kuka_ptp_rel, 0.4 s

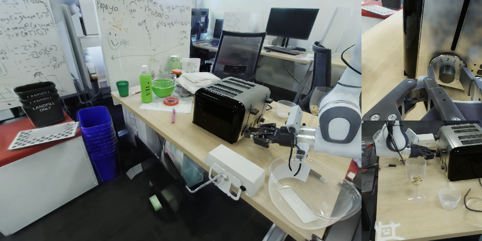R joints -23 35 -1 -145 142 108 -5, 530 -80 49, 93 23 -30, 27 -96 8, 39. Camera 263 514 468, 65 -54 -54, -63 -78 3

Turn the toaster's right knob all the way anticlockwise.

PTP_REL {A1 -0.64, A2 -2.73, A3 -1.57, A4 -3.40, A5 -2.07, A6 -1.03, A7 0.26}
GRIP(39.0)
